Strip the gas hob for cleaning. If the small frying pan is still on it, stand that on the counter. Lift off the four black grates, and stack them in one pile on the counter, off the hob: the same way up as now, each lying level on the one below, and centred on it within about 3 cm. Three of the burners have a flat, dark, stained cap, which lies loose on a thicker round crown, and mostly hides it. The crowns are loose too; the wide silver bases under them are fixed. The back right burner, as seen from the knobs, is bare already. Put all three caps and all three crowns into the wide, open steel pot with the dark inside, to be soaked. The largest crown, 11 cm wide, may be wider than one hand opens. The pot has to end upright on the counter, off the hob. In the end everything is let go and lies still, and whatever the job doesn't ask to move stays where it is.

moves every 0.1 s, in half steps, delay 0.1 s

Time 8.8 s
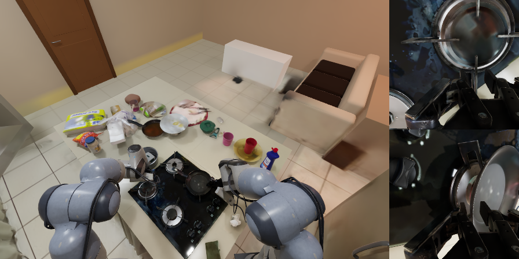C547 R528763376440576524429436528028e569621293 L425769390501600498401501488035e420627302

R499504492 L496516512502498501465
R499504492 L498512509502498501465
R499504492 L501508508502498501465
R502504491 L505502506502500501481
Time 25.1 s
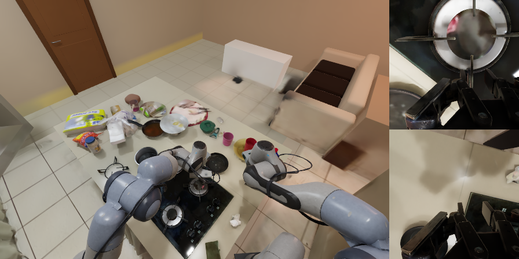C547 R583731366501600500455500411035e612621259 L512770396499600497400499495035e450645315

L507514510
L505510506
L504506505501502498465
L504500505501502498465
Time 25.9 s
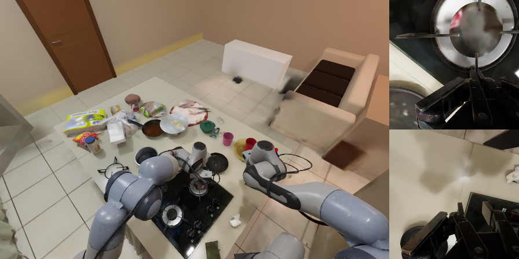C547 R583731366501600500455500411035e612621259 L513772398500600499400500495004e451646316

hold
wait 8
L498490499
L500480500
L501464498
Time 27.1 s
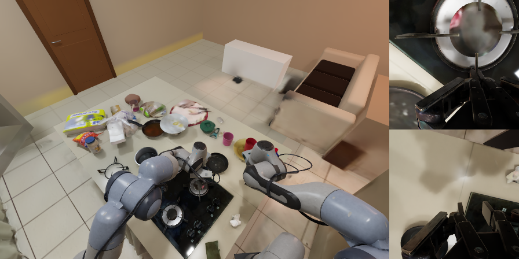C547 R583731366500600500455501411035e612621259 L513771398500600499400500495004e451646316

L500450497
L499412494
L499380492
L482358491500504497496
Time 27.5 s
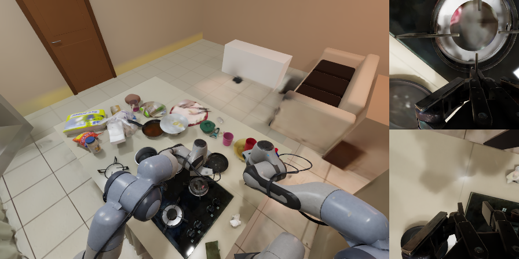C547 R583731366500600500455500411035e612621259 L513765399499600499400499495004e450644314

L464350491500506497496
L421386496498508496496
L382426501496510495496
L349470505495512494496
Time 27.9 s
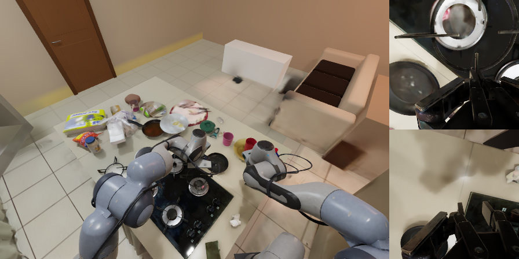C547 R583731366500600500455500411035e612621259 L507745402497600501400497497004e445637308

L332496504495514494496
L330504503495516494496
L339500505499516492496
L346496505500518493496
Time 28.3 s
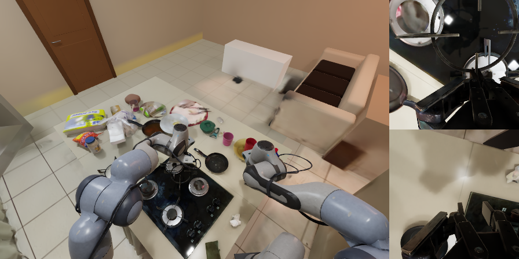C547 R583731366500600500455500411035e612621259 L481743406497600498400497503004e436632306

L348492506502518491496
L350492507502518491496
L348492509502518491496
L349494512503518492496
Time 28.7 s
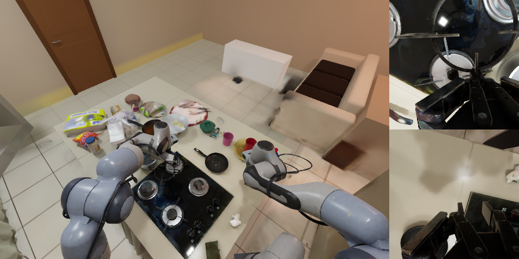C547 R583731366500600500455500411035e612621259 L459743410497600498401497510004e430630305

L350494513503518492496
L352496514503520492496
L354494515503520492496
L353494520503518492496
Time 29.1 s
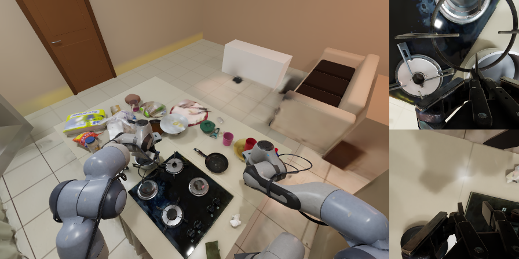C547 R583731366500600500455500411035e612621259 L430743414497600497402498520004e422630305

L354494525503518492496
L354496531503518492496
L354500535503518492496
L354504538500516493496
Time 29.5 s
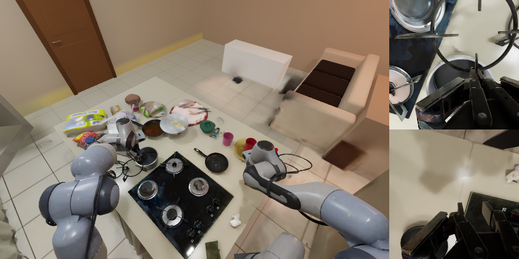C547 R583731366500600500455500411035e612621259 L405742416497600498404497528004e416631306

L353506540500516493496
L360508543500514493496
L368508543500512493496
L391520539502510491496
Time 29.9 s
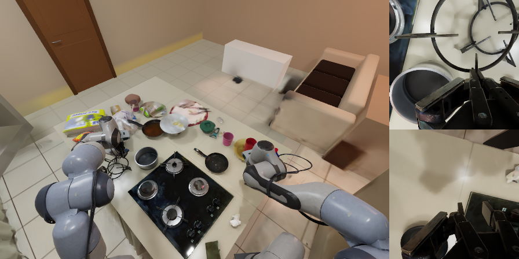C547 R583731366500600500455500411035e612621259 L380742420497600498406498535004e409635311

L411532536503510492496
L443556530503508492496
L465576524502506494496
L486578522503504492496
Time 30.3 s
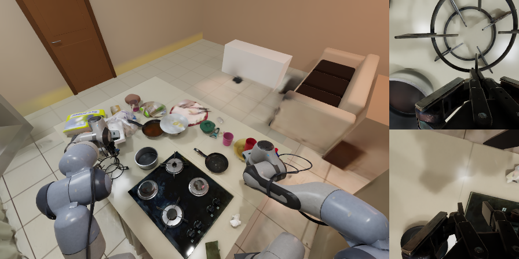C547 R583731366500600500455500411035e612621259 L366746423497600497407498537004e403640316

L497574520505504494496
L501560518506502495496
L501546516506502495496
L502534514506502495496
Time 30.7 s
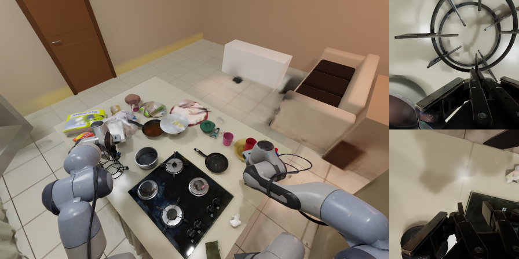C547 R583731366500600500455500411035e612621259 L364758424498600496408499538004e401646320

L503526512506502495496
L502516511506502495496
L502510511506502495496
L502504511506502495496
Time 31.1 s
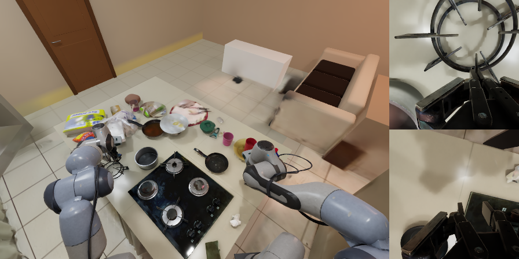C547 R583731366500600500455500411035e612621259 L364762424498600496408500538004e401648322

L502502511506502495496
L502500511506502495496
L502502511506502495496
L501502508505502496531
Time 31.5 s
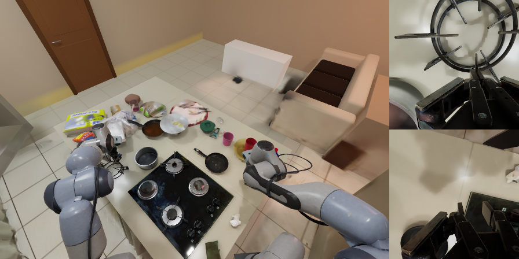C547 R583731366500600500455500411035e612621259 L364762424499600497408500538004e400648322

L499502504504502498531
L500502503501500498531
L503502500501500498519
L503504500500500500506
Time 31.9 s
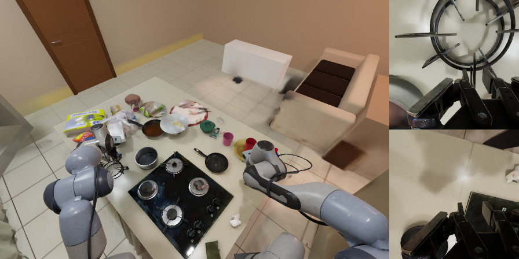C547 R583731366500600500455500411035e612621259 L364762425500600499408500539032e400648322

L503504500
L502504497
L502502497
L503502500
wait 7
L500486497
L500472497
L502446497
L504422495
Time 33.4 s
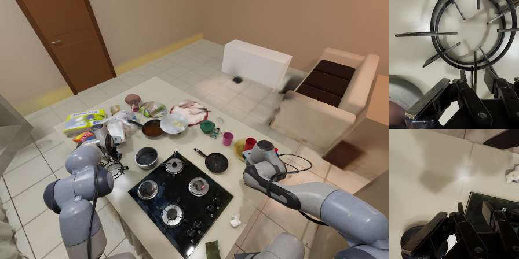C547 R583731366500600500455500411035e612621259 L364762426500600499408500539035e400648322

L538406483
L572398471497496500500
L620424453496490499540
L656452435496484499540
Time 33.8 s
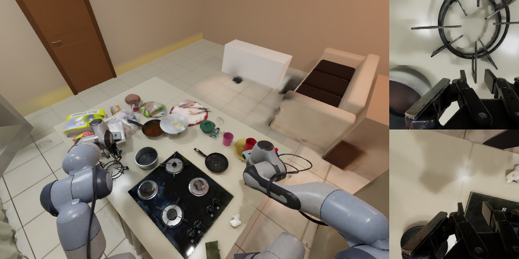C547 R583731366500600500455500411035e612621259 L369751426500600501408500539035e403643318

L676476422494480501540
L678488418496476502540
L673492419498474503527
L666494422499472504515
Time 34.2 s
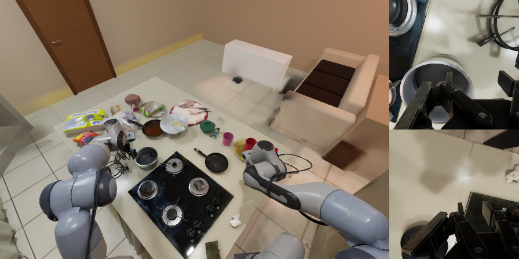C547 R583731366500600500455500411035e612621259 L396748419502600499405502531079e412634311

L660496423499470504500
L656500425501470506500
L657504427501468506500
L654506431501468506500
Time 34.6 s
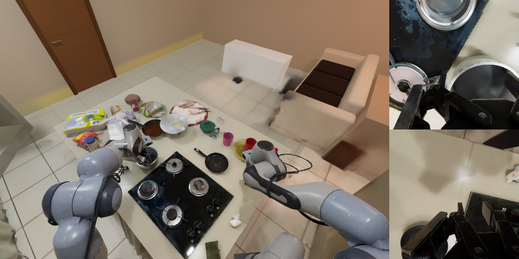C547 R583731366500600500455500411035e612621259 L424749410502600499402503518088e420629305

L655508433501468506500
L652508437501468506500
L653508439501468506500
L653508442502468504500
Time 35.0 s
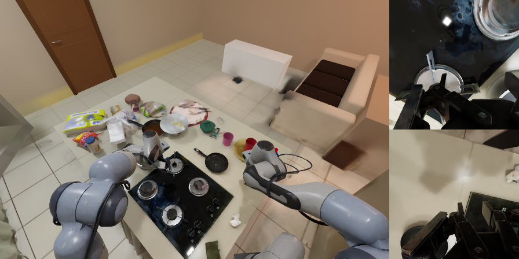C547 R583731366500600500455500411035e612621259 L451752401502600498400502503088e427627301

L653508442502470504500
L653510445502470504500
L653512449502472504500
L655516453502472504500
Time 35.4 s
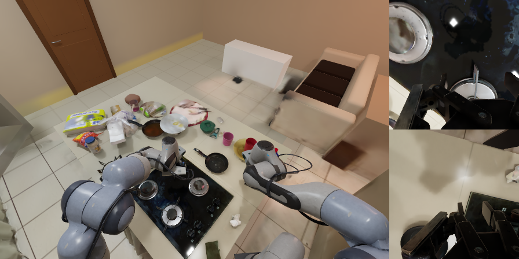C547 R583731366500600500455500411035e612621259 L477754391502600498401502489088e434627299

L646520462502476504500
L640520470502478504500
L619518484502482504500
L600516493502486504500
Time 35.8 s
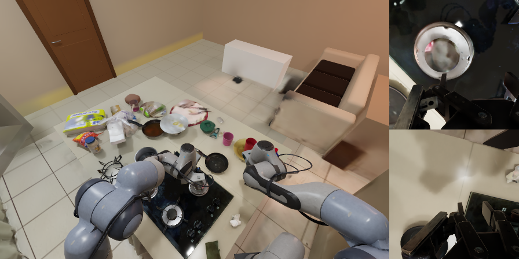C547 R583731366500600500455500411035e612621259 L498756382502600498402502479088e441629299

L568512503502490504500
L544508508501492506500
L520504513501494506500
L508500513501494506500
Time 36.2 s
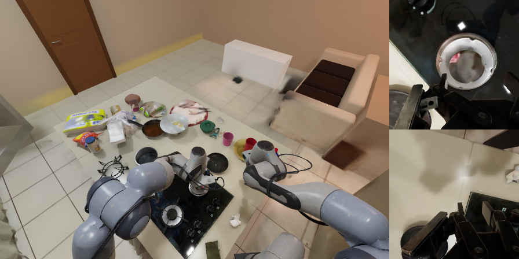C547 R583731366500600500455500411035e612621259 L512759379503600499403502475088e446632301

L500496513501494506500
L497496510501496506500
L497496510501496506500
L497496510501496506500
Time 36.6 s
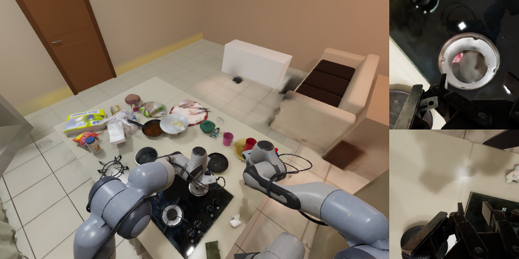C547 R583731366500600500455500411035e612621259 L513759380502600499403502474088e447632302

L498496509
L500498507
hold
hold
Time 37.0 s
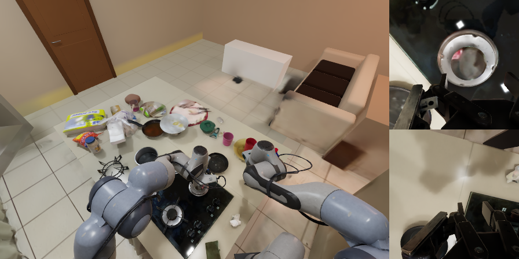C547 R583731366500600500455500411035e612621259 L513758381501600500404500473088e447633302

hold
hold
hold
hold
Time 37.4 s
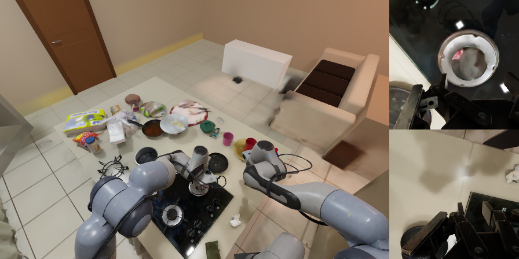C547 R583731366500600500455500411035e612621259 L513759381500600499404500473088e447633303

hold
L498514499
L500528500
L501558498
L503582500
L504582501
L504574501
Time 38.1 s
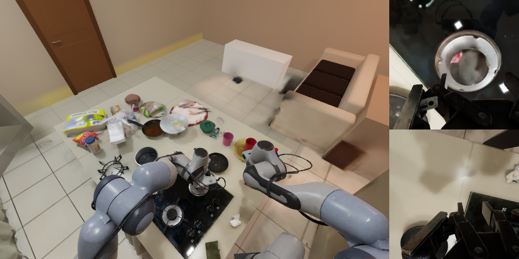C547 R583731366500600500455500411035e612621259 L513765381499600499404499473088e449635305

L503554502
L505536504
L505516506
L505506506
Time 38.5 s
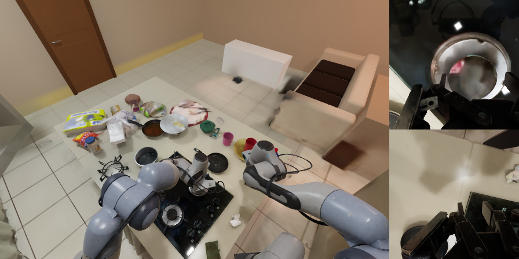C547 R583731366500600500455500411035e612621259 L513775380499600498404499473088e451639308

L505500506
L504500505
L504500505
L502502504
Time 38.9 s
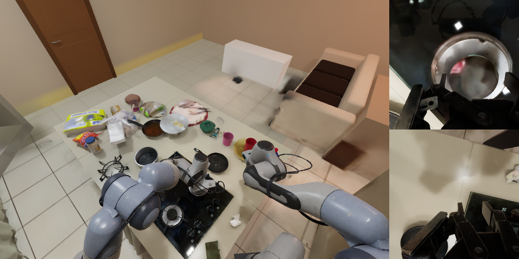C547 R583731366500600500455500411035e612621259 L513775380499600498404499473088e451640309

L503502502501500498471
L500502500501500498471
L501502498500500500472
L500502497500500500486
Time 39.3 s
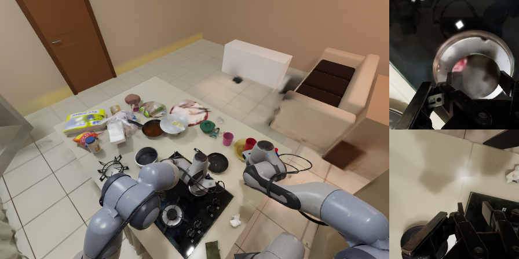C547 R583731366500600500455500411035e612621259 L513775381500600499404500473073e451640309

L500502497498500499486
L500502497498500499486
hold
hold
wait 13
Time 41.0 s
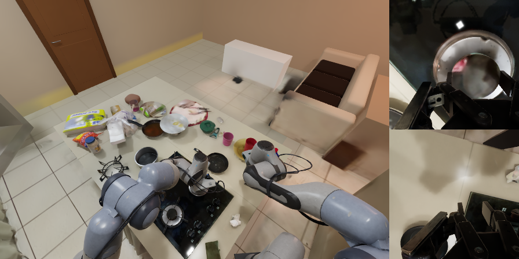C547 R583731366500600500455500411035e612621259 L513775381500600499404500472073e451640309

hold
hold
L500490497
L500478497
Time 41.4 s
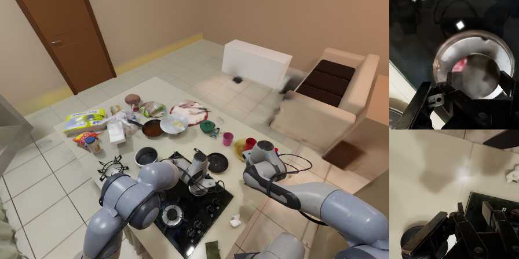C547 R583731366500600500455500411035e612621259 L513775381501600499404500472073e451640309

L496442499
L492406501
L454382521501510498490
L419366542504516498490
